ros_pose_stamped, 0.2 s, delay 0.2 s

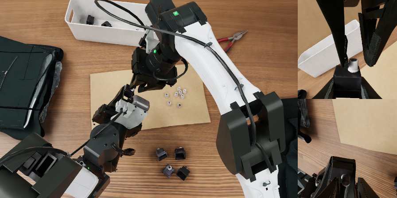R 387 40 156, -17 53 -83, -4 -85 -53, 22. L 380 68 130, 97 -21 -15, -25 -83 -50, 26. Camera 6 -7 910, 42 2 -91, 1 -100 -2
right_pose: {position: {x: 0.3873, y: 0.0401, z: 0.1562}, orientation: {x: -0.957, y: -0.007, z: 0.089, w: 0.276}}
right_gripper: {position: 0.0225}
left_pose: {position: {x: 0.3795, y: 0.0682, z: 0.1295}, orientation: {x: -0.706, y: 0.276, z: -0.644, w: 0.106}}
left_gripper: {position: 0.0256}

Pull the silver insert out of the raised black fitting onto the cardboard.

right_pose: {position: {x: 0.3872, y: 0.0441, z: 0.1553}, orientation: {x: -0.957, y: -0.008, z: 0.084, w: 0.279}}
right_gripper: {position: 0.0234}
left_pose: {position: {x: 0.3795, y: 0.0685, z: 0.1291}, orientation: {x: -0.706, y: 0.276, z: -0.644, w: 0.106}}
left_gripper: {position: 0.0000}
